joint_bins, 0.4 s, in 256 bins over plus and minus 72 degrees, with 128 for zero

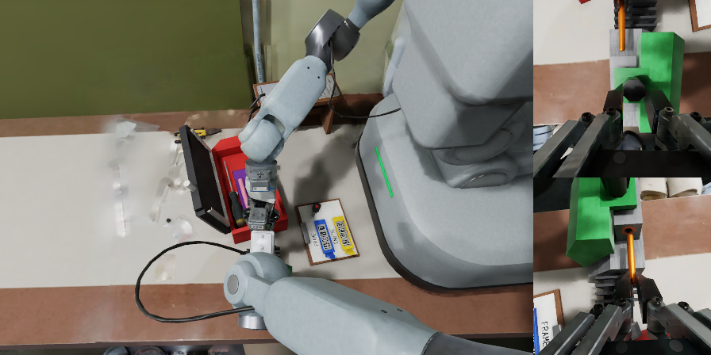R joints -37 77 -30 77 -4 -36 -40, 381 152 123, 7 57 -82, 99 -12 0, 7. L joints -6 -32 81 -91 -17 15 42, 380 248 154, -2 -25 -97, -99 12 -1, 20. Camera 379 439 911, -3 -54 -84, -100 8 -1

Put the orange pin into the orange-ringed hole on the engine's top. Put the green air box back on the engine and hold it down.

128 128 128 128 128 128 128 0 129 127 128 129 128 127 127 0
